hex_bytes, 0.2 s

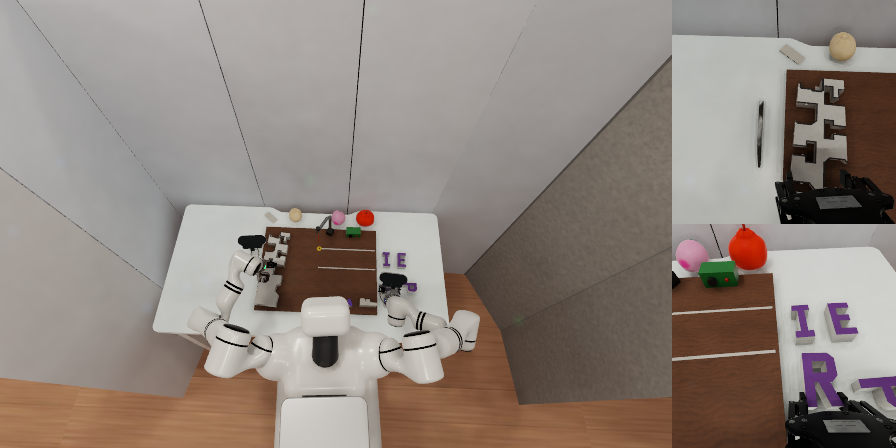R 236 1416 469, 7 84 53, 99 0 -13, 42. L -271 1345 533, -1 94 35, 100 0 4, 61. Camera 1452, 1 88 48, 100 -1 0

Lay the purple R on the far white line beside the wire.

8B37FF7038008087FA85E800800800800800800000
